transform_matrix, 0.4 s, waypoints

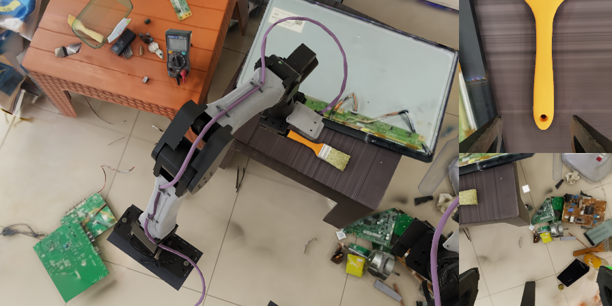R 271 -244 276, 45 0 -89, -1 -100 -1, 90. L 401 98 41, 5 -26 -96, -100 -8 -2, 51. Camera 53 29 1021, 21 14 -97, 56 -83 0
right matrix: 0.894 -0.011 0.448 0.271 -0.013 -1.000 0.003 -0.244 0.448 -0.009 -0.894 0.276; gripper: 0.090
left matrix: 0.072 -0.996 0.045 0.401 -0.961 -0.081 -0.263 0.098 0.266 -0.025 -0.964 0.041; gripper: 0.051

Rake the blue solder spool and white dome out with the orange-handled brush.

left matrix: 0.075 -0.997 0.007 0.397 -0.965 -0.074 -0.251 0.095 0.251 0.012 -0.968 0.019; gripper: 0.042
